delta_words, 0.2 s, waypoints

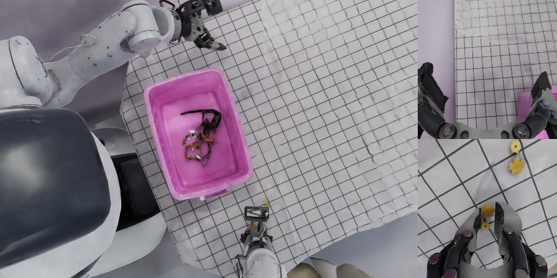R 163 1214 -140, 3 91 40, 100 0 -6, 18. L 40 992 429, 76 59 27, 34 0 -94, 121. Camera 1237, 2 99 12, 100 -2 0

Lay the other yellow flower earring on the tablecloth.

R left 3 down 9 away 2 ccw 1 close 18 L right 0
